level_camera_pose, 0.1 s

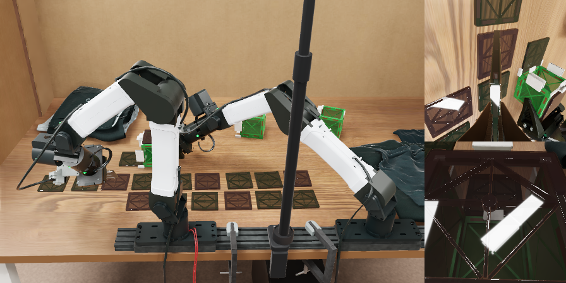R -154 818 1219, -85 53 -1, -1 -1 100, 77. L -297 763 1021, 14 75 64, -9 -64 77, 6. Camera 862, 0 54 84, 100 0 0
R462704555415553499499499600077 L426691505514575564491436577006

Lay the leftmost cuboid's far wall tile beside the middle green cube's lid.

R462704555415553500499499600068 L428694501516565574499425566000
